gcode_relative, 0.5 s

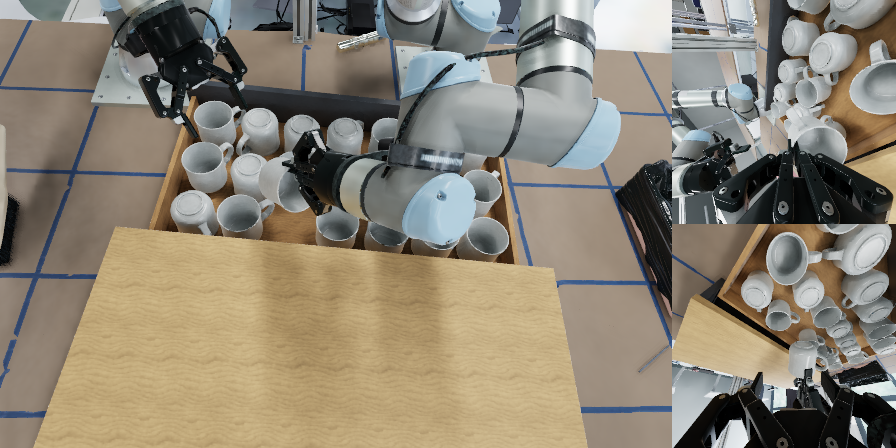R 414 -119 281, 49 45 -75, -68 74 0, 87. L 456 -11 236, -61 -55 -58, 61 15 -78, 5. Camera 878 14 795, -49 7 -87, 2 100 7

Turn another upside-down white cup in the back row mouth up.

T1 G91 G1 X1.7 Y-14.0 Z-5.4 A-14.0 B15.1 C-2.8 S87.6
T2 G91 G1 X-5.2 Y-3.9 Z-13.2 A12.1 B-16.1 C-6.0 S0.5
